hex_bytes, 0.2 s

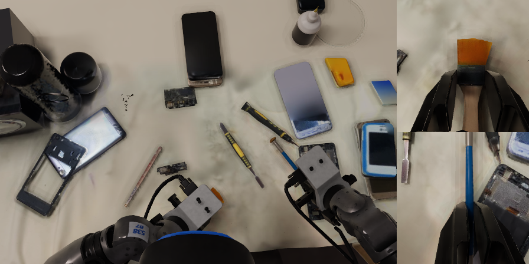R 194 933 97, -33 84 43, 80 1 60, 7. L 7 938 43, 43 81 40, 67 2 -74, 26. Camera 958, 0 98 19, 100 0 0

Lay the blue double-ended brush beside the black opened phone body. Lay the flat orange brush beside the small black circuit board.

80080080081A8007FDBC87FB7FC8007F08077F67FB
